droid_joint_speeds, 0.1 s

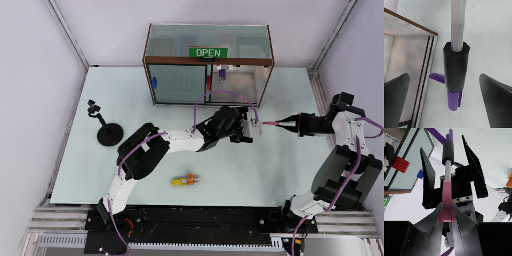R joints -25 88 65 -59 -48 63, 303 -283 187, 40 63 -66, -88 7 -47, 10. L joints -54 124 81 21 4 44, 368 -173 103, 50 -78 -37, -76 -18 -63, 85. Camera -169 6 955, 51 2 -86, 2 -100 -2

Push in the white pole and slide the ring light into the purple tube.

[0.14, 0.05, 0.25, -0.04, 0.03, -1.29, 1.00, 0.00, 0.01, 0.01, -0.01, 0.02, -0.01, 0.00]
